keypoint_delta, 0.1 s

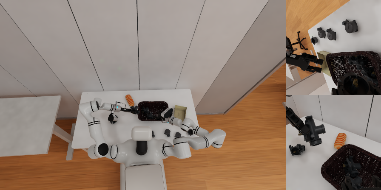R 124 1239 540, -55 65 53, 73 6 68, 51. L -77 1205 555, 80 59 11, -59 75 31, 54. Camera 1444, 0 86 51, 100 0 0

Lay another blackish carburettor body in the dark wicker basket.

R474492503497497492482494494 L506503501524470486476531511
